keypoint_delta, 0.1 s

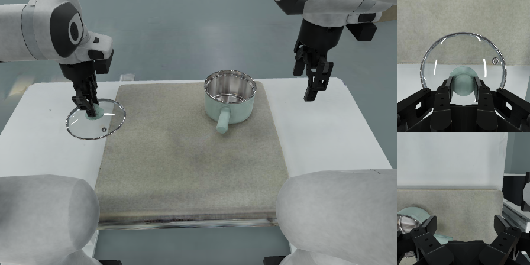R 228 420 529, -2 100 -2, 4 -2 -100, 85. L -282 529 583, 0 100 -2, 5 -2 -100, 30. Camera 722, -1 74 68, 100 1 0

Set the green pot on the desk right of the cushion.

R488515520490499501511501503 L462499490498501532503499473
